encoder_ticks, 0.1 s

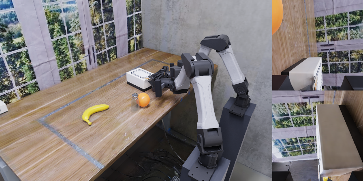R joints 7 124 46 73 -20 89, 480 -96 85, 89 45 -8, -7 -3 -100, 32. L joints -44 129 69 48 -53 -94, 482 -66 91, 98 16 -14, 15 -8 99, 29. Camera -117 853 641, 53 -69 -50, -79 -61 0
2123,3458,2571,2881,1815,3058,32,1544,3514,2829,2589,1447,978,29

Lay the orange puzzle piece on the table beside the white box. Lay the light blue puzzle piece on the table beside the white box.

2123,3460,2581,2876,1821,3059,32,1554,3513,2827,2596,1462,994,30
